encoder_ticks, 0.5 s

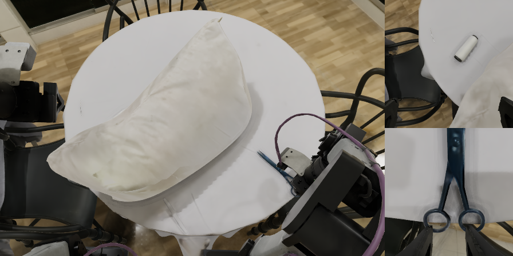R joints -39 97 50 -44 0 -84, 200 -360 25, -2 1 -100, 71 -70 -3, 29. L joints 12 73 91 -78 6 12, 276 241 317, 49 0 -87, -3 -100 -1, 90. Camera 1 -67 771, 45 1 -89, 2 -100 0
1610,3157,2616,1547,2051,1096,29,2186,2882,3080,1159,2120,2187,90

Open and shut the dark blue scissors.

1612,3162,2611,1574,2049,1098,29,2186,2882,3080,1159,2120,2187,90
